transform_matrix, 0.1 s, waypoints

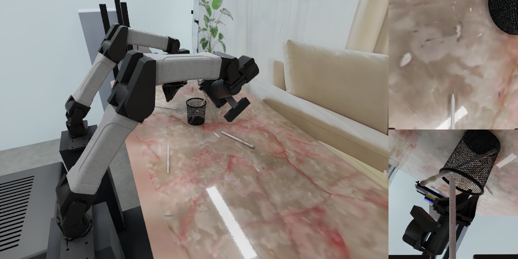R 454 42 223, 6 86 -51, -86 -21 -46, 5. L 410 309 50, 4 -28 -96, -60 -78 20, 31. Camera 142 -631 530, 32 76 -56, 92 -39 0
right matrix: 0.499 -0.865 0.063 0.454 -0.466 -0.206 0.860 0.042 -0.731 -0.458 -0.506 0.223; gripper: 0.005
left matrix: 0.801 -0.598 0.040 0.410 -0.566 -0.777 -0.277 0.309 0.197 0.199 -0.960 0.050; gripper: 0.031

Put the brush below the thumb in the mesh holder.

right matrix: 0.443 -0.896 0.040 0.460 -0.408 -0.161 0.899 0.067 -0.798 -0.415 -0.437 0.253; gripper: 0.000
left matrix: 0.803 -0.593 0.051 0.409 -0.558 -0.780 -0.282 0.309 0.207 0.198 -0.958 0.050
